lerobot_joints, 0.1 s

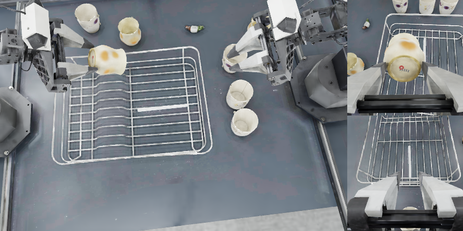R joints -3 -44 57 1 19 0, 4 -162 236, 0 84 -55, 100 -1 -2, 26. L joints 8 -37 54 3 18 4, 51 148 229, 12 -82 -56, -99 -10 -7, 52. Camera -298 -9 794, 33 -2 -94, -11 -99 -2
{"right_j1.pos": -3.2, "right_j2.pos": -44.1, "right_j3.pos": 56.5, "right_j4.pos": 1.4, "right_j5.pos": 19.4, "right_j6.pos": -0.4, "right_grip.pos": 42, "left_j1.pos": 8.4, "left_j2.pos": -37.1, "left_j3.pos": 53.6, "left_j4.pos": 2.9, "left_j5.pos": 17.6, "left_j6.pos": 3.7, "left_grip.pos": 84}

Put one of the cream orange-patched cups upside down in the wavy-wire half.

{"right_j1.pos": -6.4, "right_j2.pos": -43.5, "right_j3.pos": 50.5, "right_j4.pos": 1.6, "right_j5.pos": 36.3, "right_j6.pos": -0.7, "right_grip.pos": 43, "left_j1.pos": 11.0, "left_j2.pos": -37.7, "left_j3.pos": 47.9, "left_j4.pos": 3.0, "left_j5.pos": 34.9, "left_j6.pos": 4.2, "left_grip.pos": 19}
